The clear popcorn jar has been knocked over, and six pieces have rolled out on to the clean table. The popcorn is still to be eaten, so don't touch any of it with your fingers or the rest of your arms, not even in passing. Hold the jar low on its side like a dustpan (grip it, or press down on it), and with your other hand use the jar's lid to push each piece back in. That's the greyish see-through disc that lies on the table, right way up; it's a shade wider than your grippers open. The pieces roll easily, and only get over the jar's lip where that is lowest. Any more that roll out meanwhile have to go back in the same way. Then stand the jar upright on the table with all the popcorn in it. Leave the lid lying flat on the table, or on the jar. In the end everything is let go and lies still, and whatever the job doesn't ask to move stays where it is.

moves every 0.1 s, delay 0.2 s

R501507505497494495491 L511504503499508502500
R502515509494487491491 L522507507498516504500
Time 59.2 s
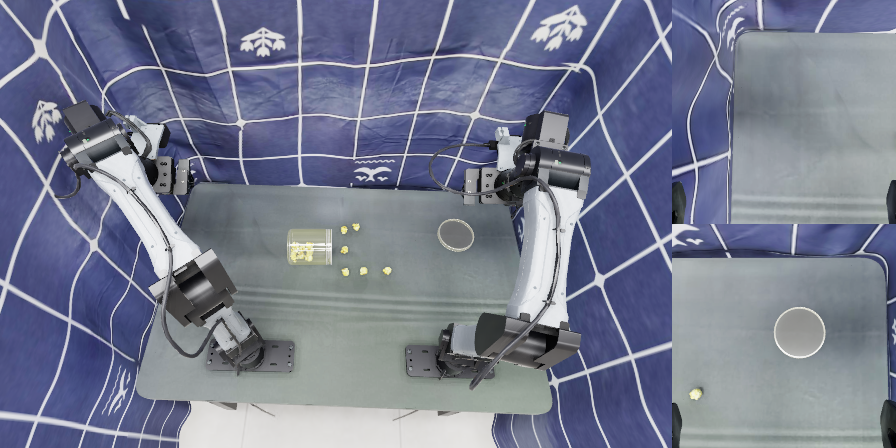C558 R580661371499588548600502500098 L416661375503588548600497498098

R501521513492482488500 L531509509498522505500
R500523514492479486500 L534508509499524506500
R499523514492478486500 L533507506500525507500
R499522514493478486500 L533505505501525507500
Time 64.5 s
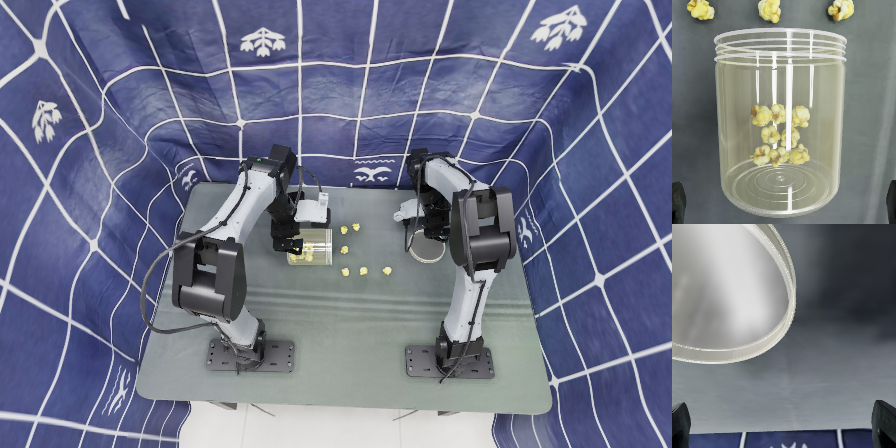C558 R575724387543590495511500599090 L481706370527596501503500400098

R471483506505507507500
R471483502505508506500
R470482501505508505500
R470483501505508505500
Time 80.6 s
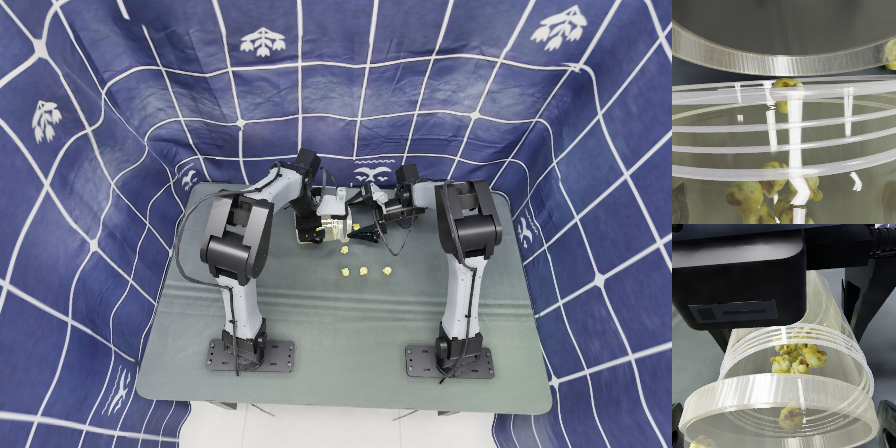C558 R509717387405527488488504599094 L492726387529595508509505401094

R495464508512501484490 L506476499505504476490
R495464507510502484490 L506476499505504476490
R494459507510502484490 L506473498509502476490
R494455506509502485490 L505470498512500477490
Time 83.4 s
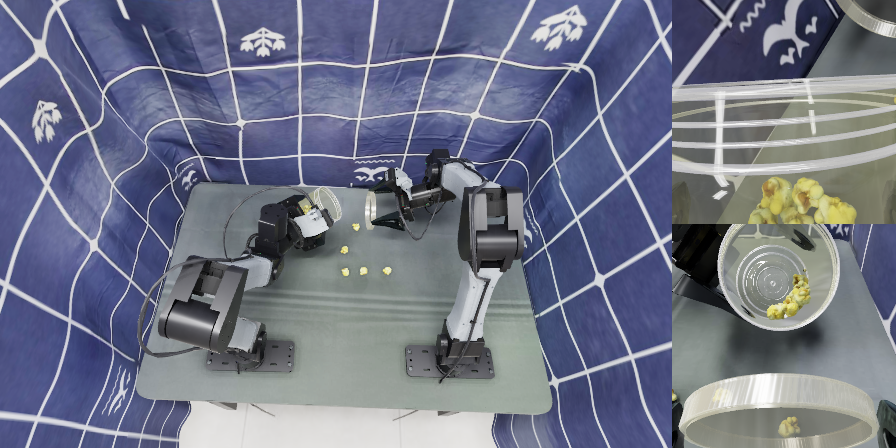C558 R525705390407537497497500600094 L490710390550540577550559437094

R509487501502504506490 L509481508494516506490
R508486502503504506490 L509481509494516506490
R507486501503504506490 L508481510495515506490
R507485500502504506490 L508481510495515506490
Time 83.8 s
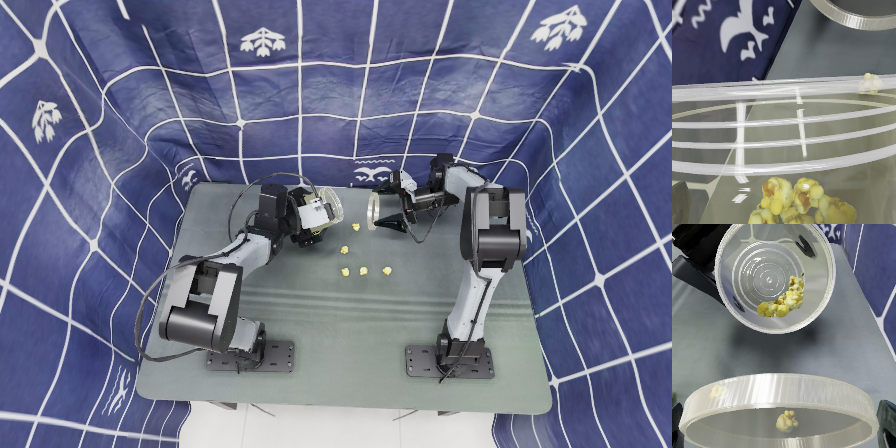C558 R527706391406534500500500600094 L492711390556557561536549421094

R507484501502503505490 L509476511495515506490
R506484502502503505490 L511472513495515506490
R506486502503503505490 L511469516495513507490
R506487501503503505490 L509470516495512507490
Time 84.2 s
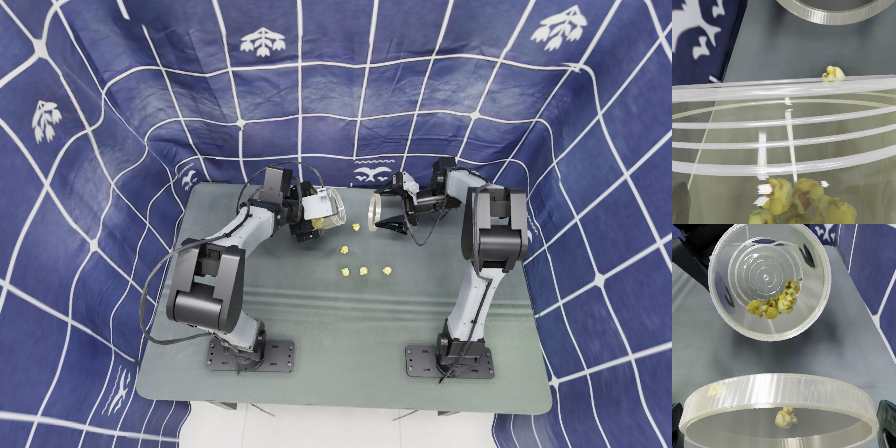C558 R528707391405532502502500600094 L494711389556571542522536409094

R506488501502503505490 L510472514495511508490
R505487501502503505490 L510473513494511508490
R505487501502503505490 L510475511494510509490
R505487501501503505490 L509477511494509510490
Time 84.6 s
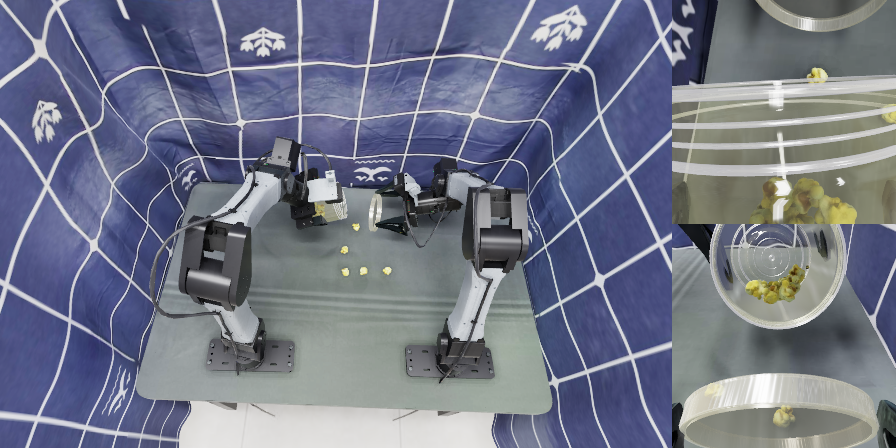C558 R528708391405530504504499600094 L496706391552582524510522403094

R503487501501502505490 L508496509495506510490
R500487501502501505490 L507513508497504509490
R500488500502501504490 L504516504498502507490
R498493499500501504490 L502516501497501506490
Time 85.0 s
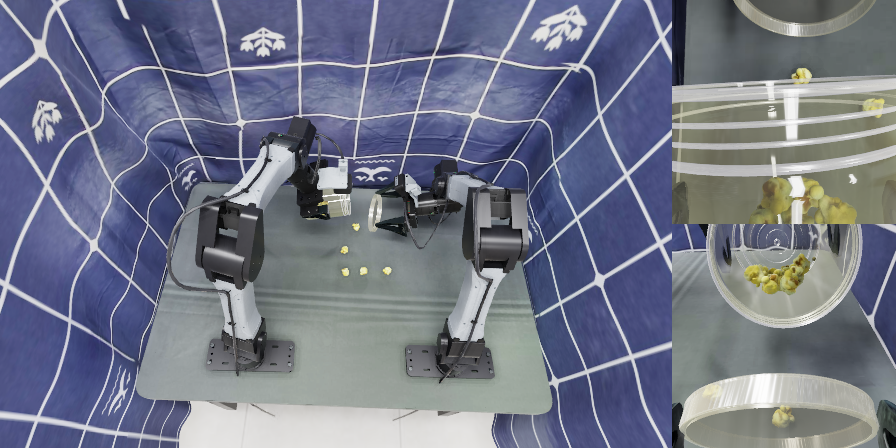C558 R528709391404529505505500600094 L499704393543590510501510401094

R497497499499500504490 L502513500498501505490
R497498498499500504490 L502514500497500505490
R497499498499500504490 L502512500498500504490
R496501498498500504490 L502510500498500504490
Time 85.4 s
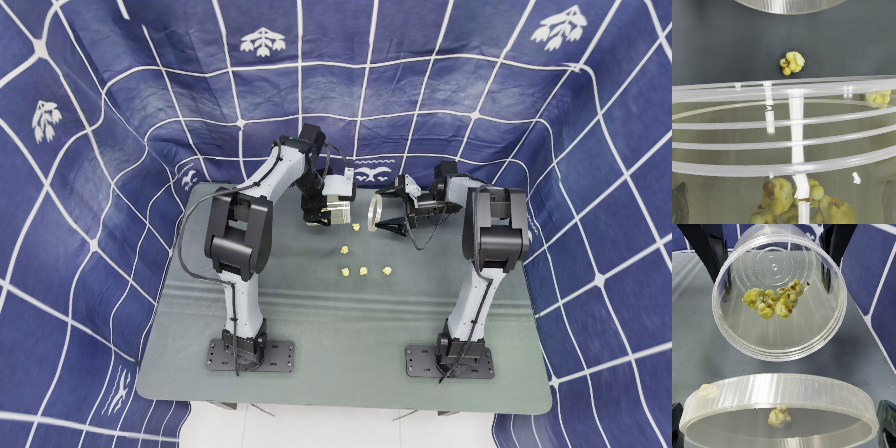C558 R528709392404528506506499600094 L499712392536593504498506400094

R495501497498500504490 L502507499499500503490
R495501497497500504490 L502507499499500502490
R496501496496500504490 L502506499499500502490
R496500497497499504490 L501508498498500502490
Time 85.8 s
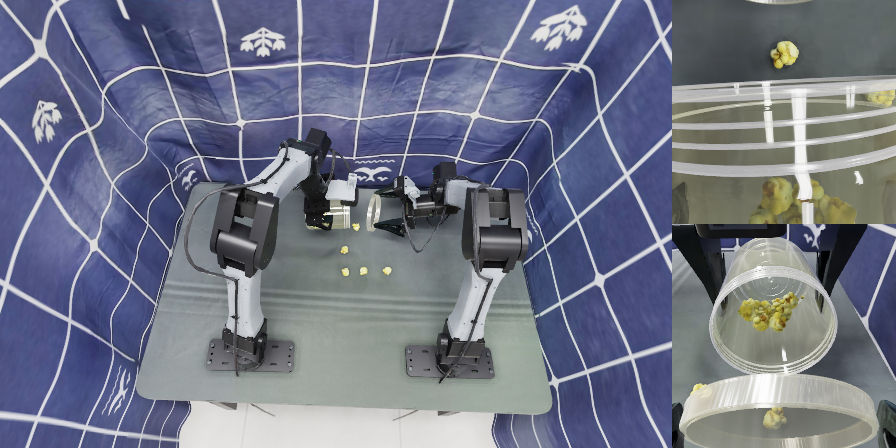C558 R527711392404527507506497600094 L499716392531595502498503400094

R496501497497499504490 L501509497498500502490
R496501498498499504490 L501508497498500502490
R497499498498500504490 L501505498
R498498497498500503490 L501503498
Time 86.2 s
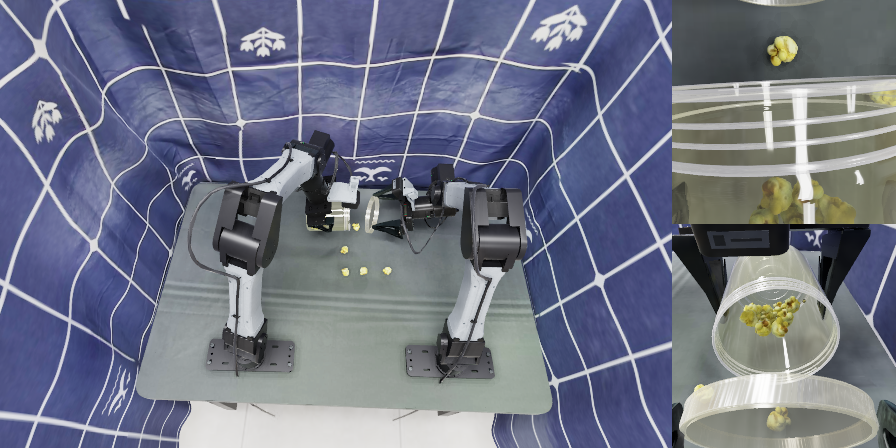C558 R527712392404526506506499600094 L499719392528596501498502400094

R498497496497500503490 L501501499
R498496497498499503490 L502500499
R499495498499499503490 L502500499
R499495498500499503490 L502500499
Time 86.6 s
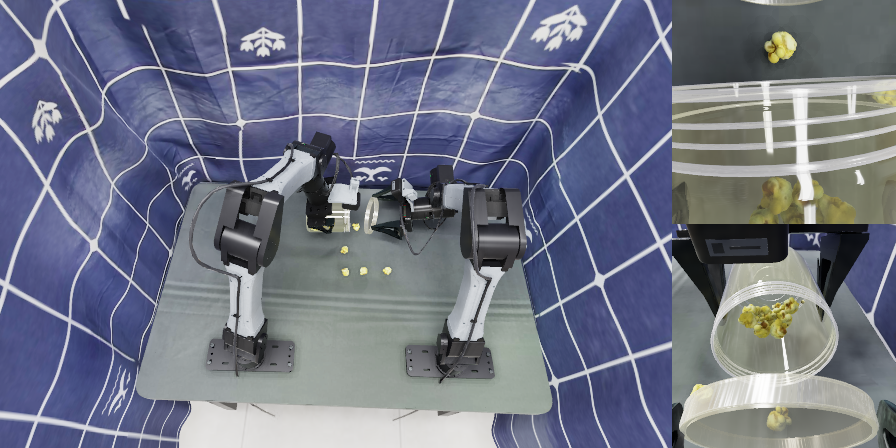C558 R526713392404526506506500600094 L499720391527596500498501400094

R499495499500499503490 L502499499
R499495499500499503490 L502499499
R499495499500499503490 L502499499
R499495500501499503490 L502499499
R499495500501499503490 L502499499
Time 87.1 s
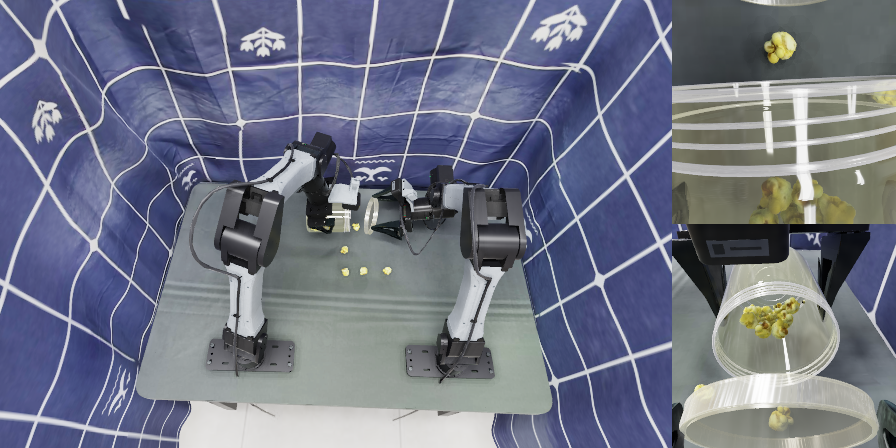C558 R526713391404526506506500600094 L499720391527596500498501400094

R499495500501499503490
R499494500500499503490
R499494500501499503490
R499494500501499503490
R499494500501499503490
R499494500501499503490
R499494500501499503490
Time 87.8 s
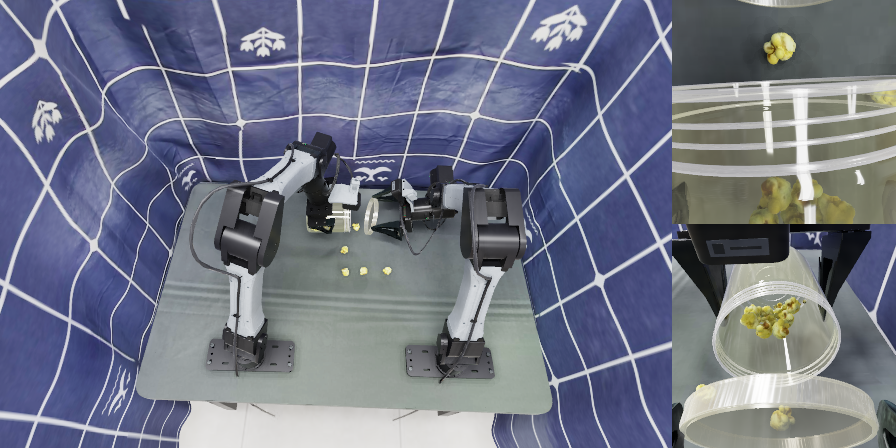C558 R526713391404526506506501600094 L500720391527596500498501400094

R499494500501499503490
R499494500501499503490
R499494500501499503490
R499494500501499503490
R499495501
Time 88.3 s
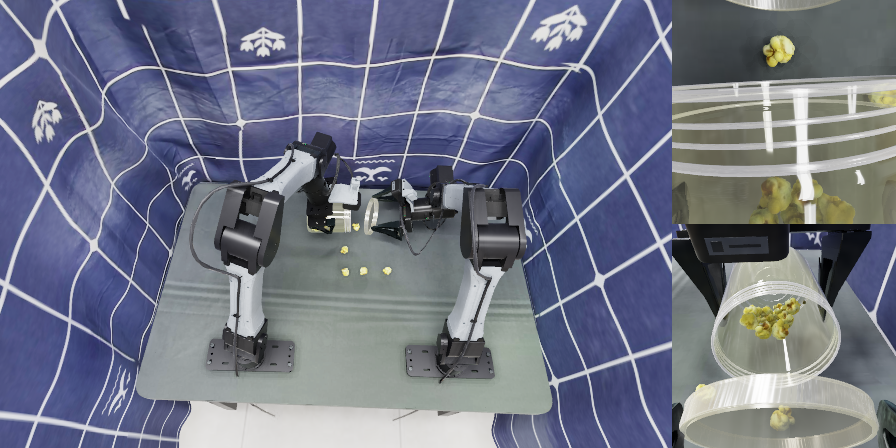C558 R526713391404526506506501600094 L500720391527596500498501400094

R499496502
R499497502
R500497502
R500497502
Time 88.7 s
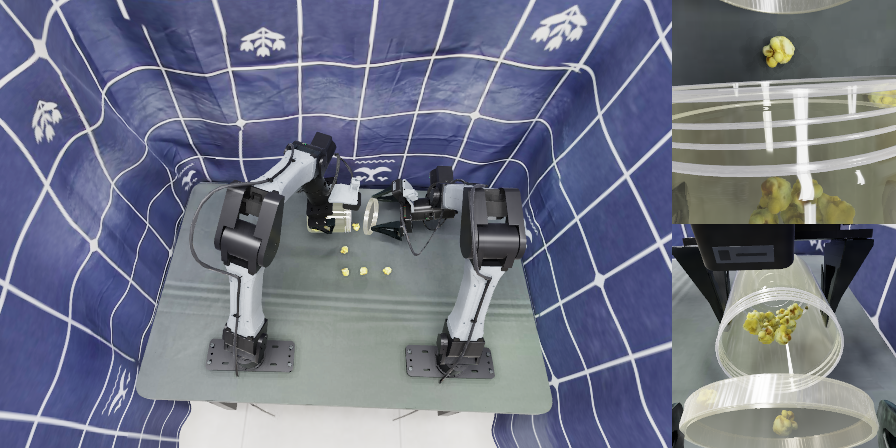C558 R526712391403524505506501600094 L500720391527596500498501400094

R499504503 L501505500501499504490
R498510504 L502510500501499508490
R498514503 L502514500502499511490
R498516501 L500516503503498512490
R497514499498499500490 L498511505504498510490
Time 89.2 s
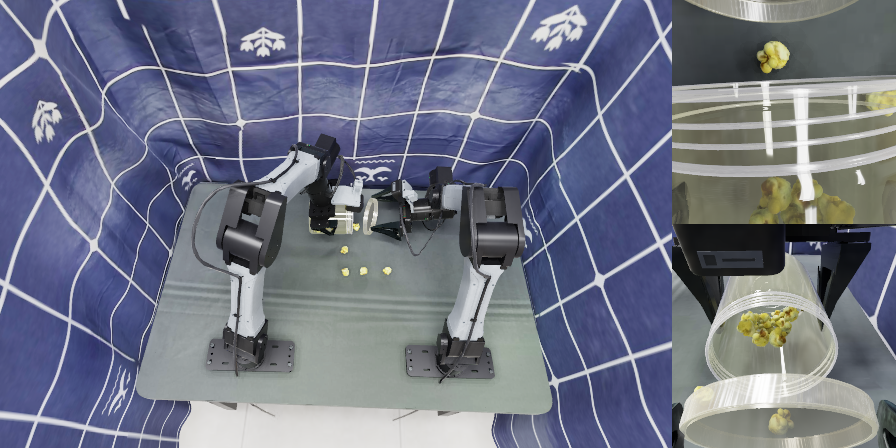C558 R526714392403523505505499600094 L501721390524597499497500400094

R495512497 L496508505504497509490
R490507497499498500490 L495505505503498506490
R486503497500497500490 L495503505503498505490
R485502496497497501490 L495502504502499503490
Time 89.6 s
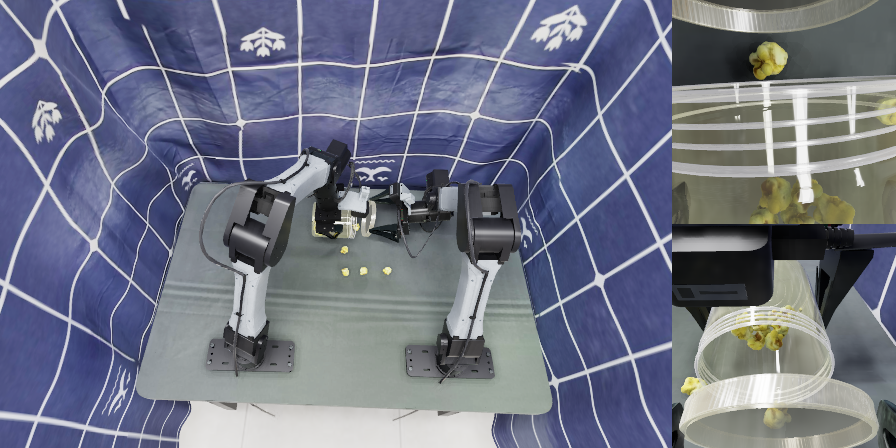C558 R525718392403523504504498600094 L503724390517599501497501400094

R487500496496498502490 L496501504502499503490
R489497498496499503490 L496501504
R491495497495499504490 L497501504
R494497498495499501490 L497495505503500495490
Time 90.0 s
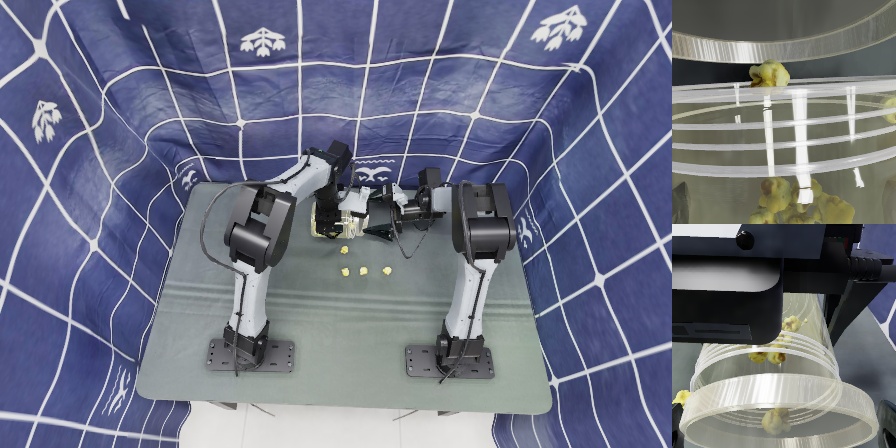C558 R520717392402522501500495600094 L502725390515599501498502400094

R497498501497500498490 L497489507505501489490
R498492503501500495490 L498489505504501484490
R497483506505500493490 L499487502503502482490
R496476506507500488490 L500483500503503481490
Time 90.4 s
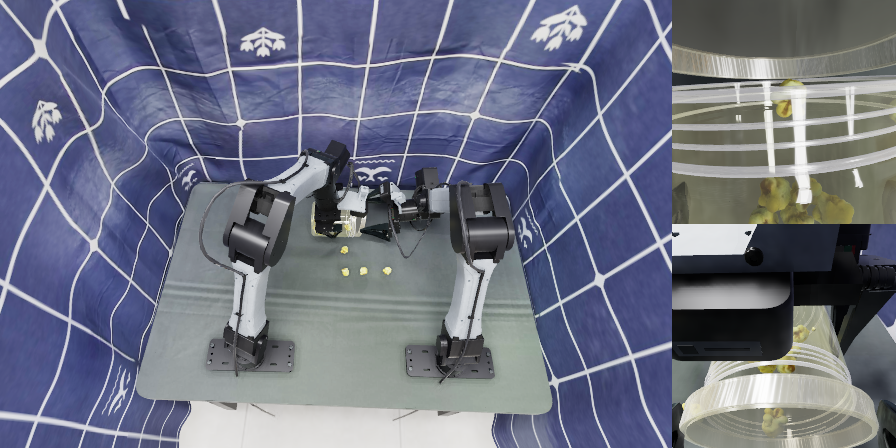C558 R519717392402521500500500600094 L502725391519598503499503400094

R496470507509500484490 L501480500504503480490
R496465508512501482490 L502478500504503479490
R496466509512501481490 L503477500504503479490
R495468507509502481490 L503477499504503478490
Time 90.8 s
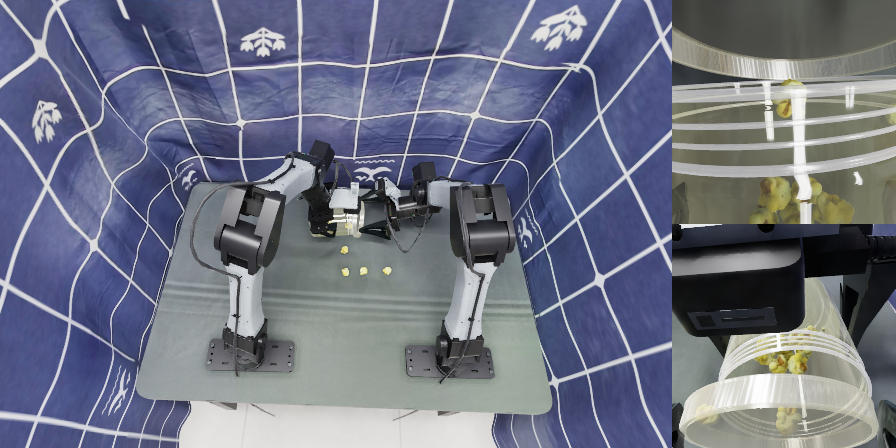C558 R518714391405532498499504600094 L502725392535594503500503400094

R495468507507502481490 L503477499505503477490
R494464506507502482490 L503473499509501477490
R494459506507503483490 L502470498512500477490
R494458506508503485490 L501467497514498478490
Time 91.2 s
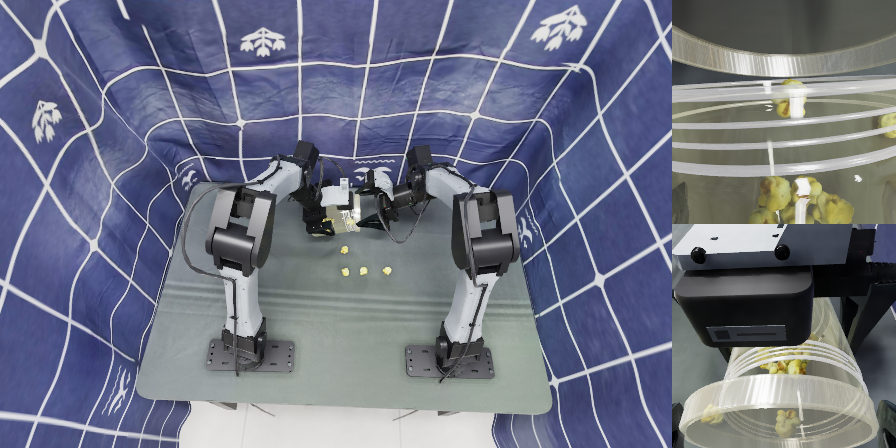C558 R515707390413549497498502600094 L502722392552585504501504400094

R495460505507503486490 L500467497515496480490
R499468506507503491490 L500470496516494482490
R503476506507502494490 L499472495515493485490
R512487504505502502490 L499477494515491488490
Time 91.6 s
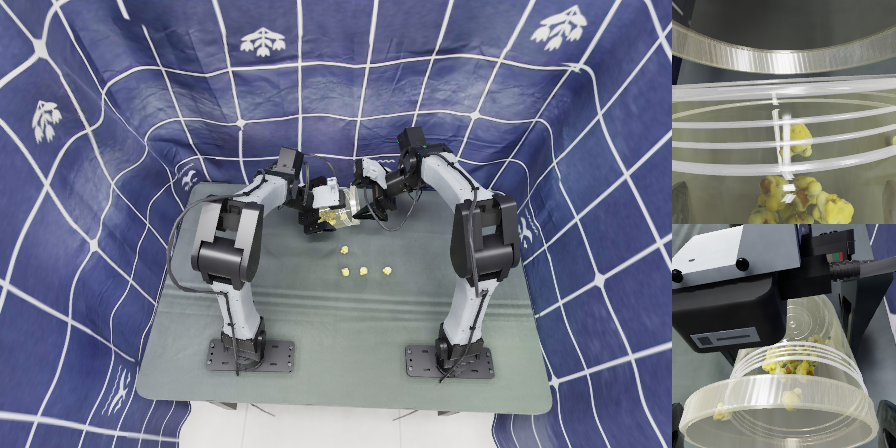C558 R513698390421561498498501600094 L502716393567571520506521402094

R519493504504501508490 L500480495515489490490
R523500500501501513490 L499484495514488492490
R527506498498501514490 L496488496513486494490
R522505498499500514490 L495491497513485496490
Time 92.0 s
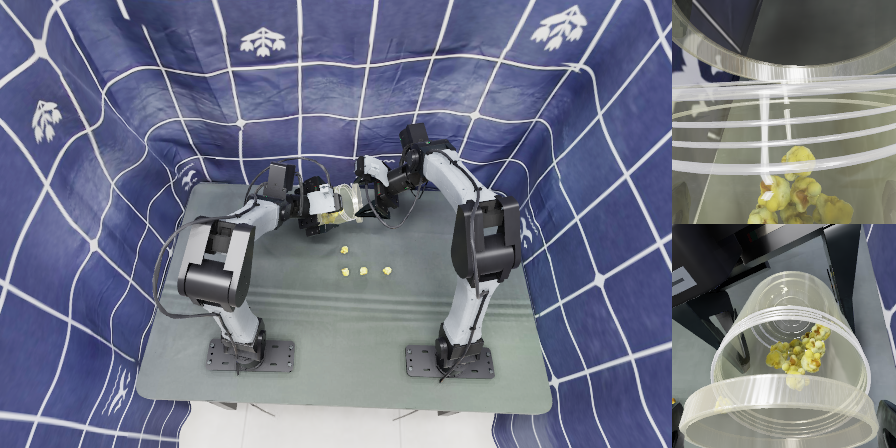C558 R516697391421561499499501600094 L502711393573556539518539410094

R516503498500499513490 L493492499513483497490
R510504498502499511490 L491492500514482497490
R507503499503499509490 L490492502515481497490
R506501497503500508490 L488498502513481497490
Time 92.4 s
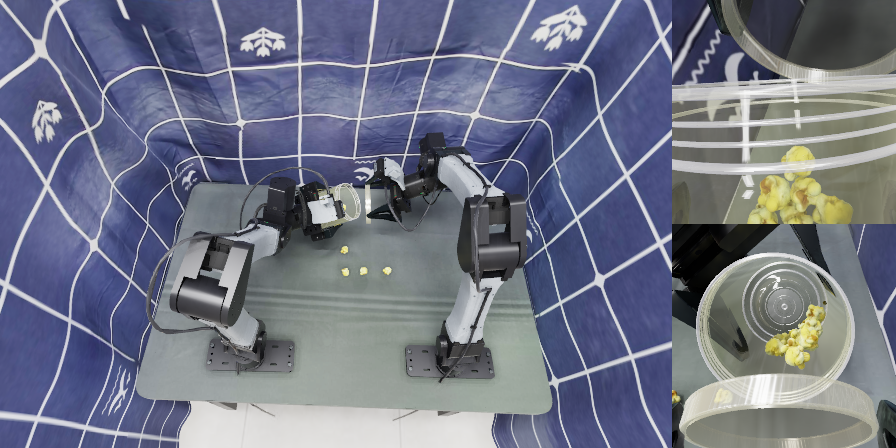C558 R522699391413550499499501600094 L503708392571543556531553421094

R506499496504500508490 L487503502511480498490
R506499491503501507490 L485503502508482497490
R506498488503501507490 L484503502505483497490
R505497485503501507490 L482497500503488499490
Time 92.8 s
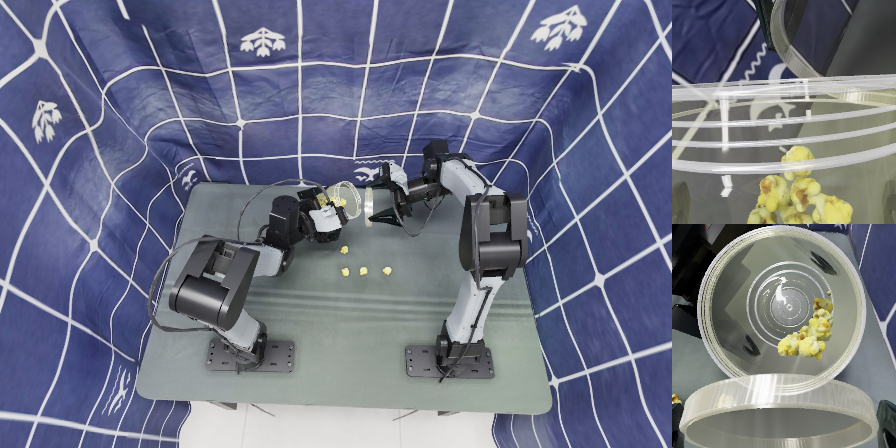C558 R523700390410543498498499600094 L503706392564528572543564437094

R504494485504501507490 L481493497501492501490
R503492485504501506490 L482487495498498503490
R503494484504501506490 L485478495498502505490
R503494485503502505490 L486476494497505506490
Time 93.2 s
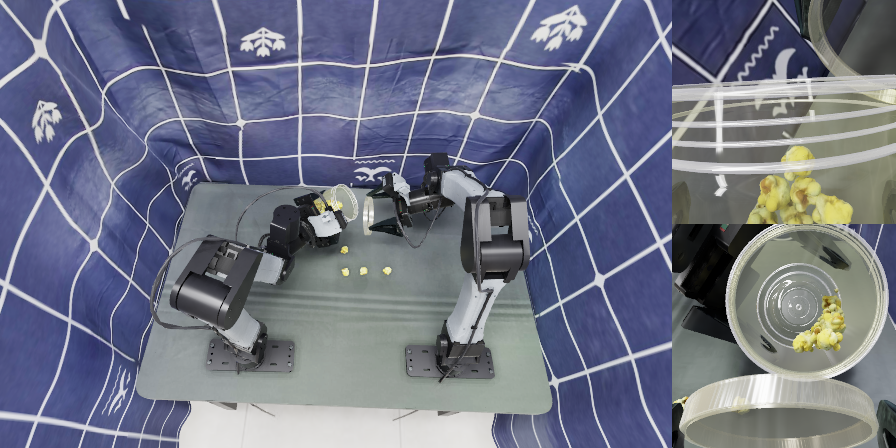C558 R523703385407537498498500600094 L500708390558529576548563439094

R503494486502502504490 L491472495498508507490
R502493488502502504490 L492472495497510508490
R501493489501501504490 L493475494497510508490
R501493490501501503490 L494478496496510508490
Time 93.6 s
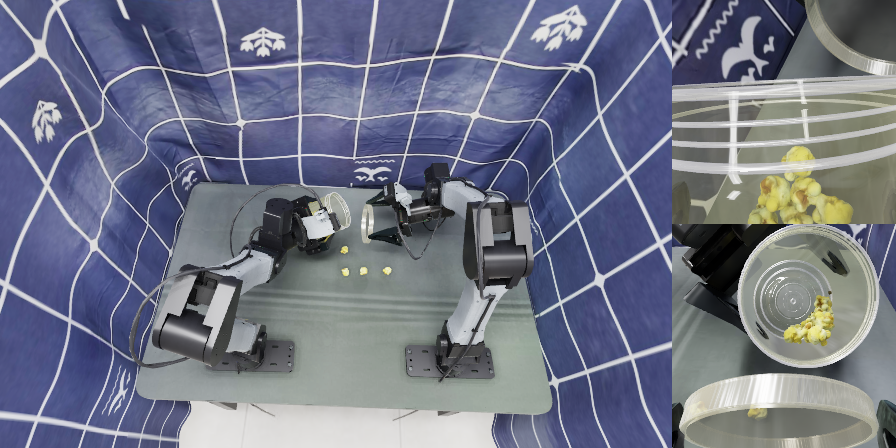C558 R522705380406533498497499600094 L496710384559548566539554426094

R501493491501501503490 L494484496494510508490
R500494492502501503490 L494482499494509509490
R500494493502501502490 L494481501494509509490
R500494493 L494479503494508509490
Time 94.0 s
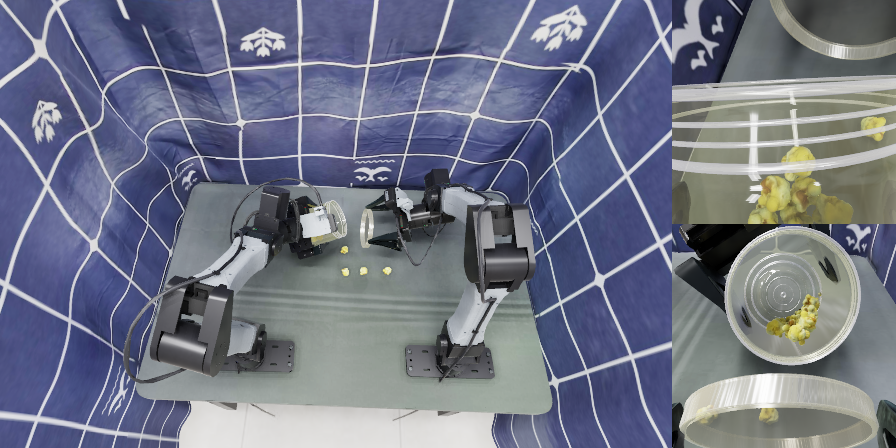C558 R522705377405530498497499600094 L494710379559565548527541413094

R501494494501501502490 L493479505494507510490
R500494494 L494480504494507510490
R500495495501501503490 L495482504494506511490
R499495495501501502490 L495485504494505512490
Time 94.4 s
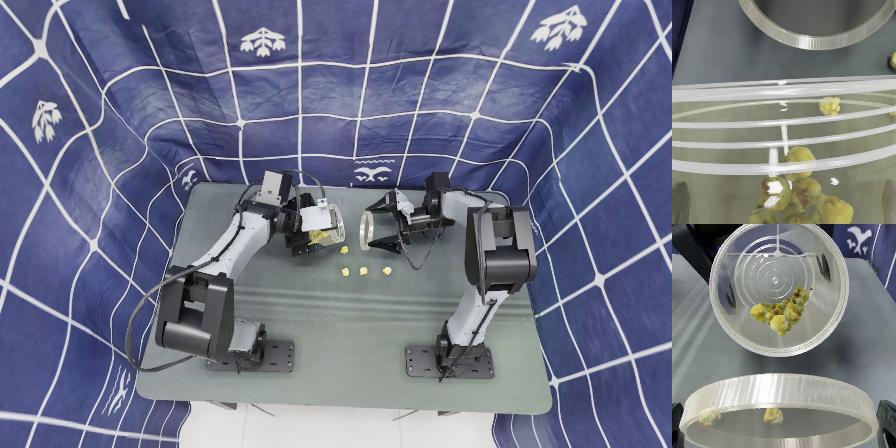C558 R522706376404529498498499600094 L493707375555578530515526405094

R498495494501501502490 L495486505493505512490
R497496494500501502490 L496501506495503512490
R495497494 L497515508497502512490
R496496495 L496515505499501509490
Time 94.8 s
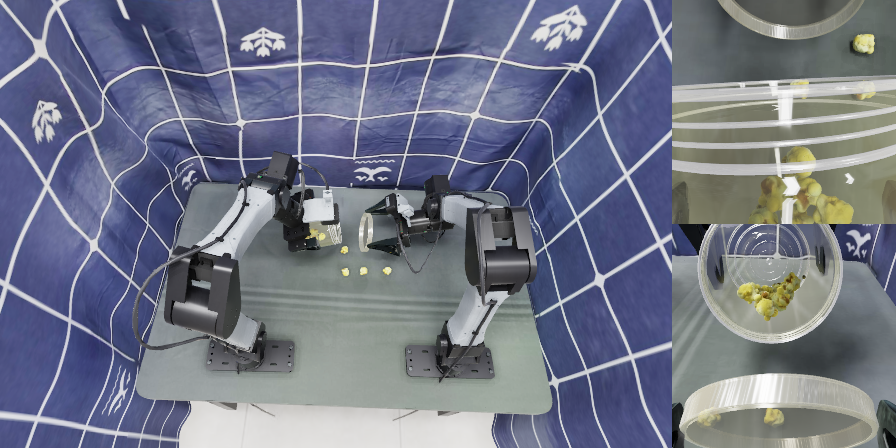C558 R522707375404527499498497600094 L492705373547587514508511401094

R496499495497501502490 L496514503498500509490
R496501496497501502490 L496513501498500508490
R496503495496501502490 L497515499497500508490
R497503495496500501490 L497512500498499507490
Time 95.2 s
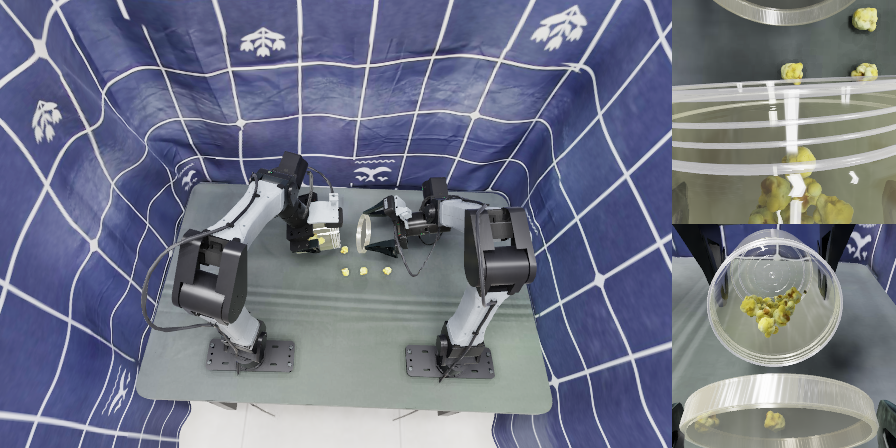C558 R520708375403526499498497600094 L492711373539592508505506400094

R497504496496500501490 L497510500499499506490
R497505496497500501490 L497510500499499506490
R497507496497500500490 L497510500499499506490
R498508495496501500490 L497510500499499505490
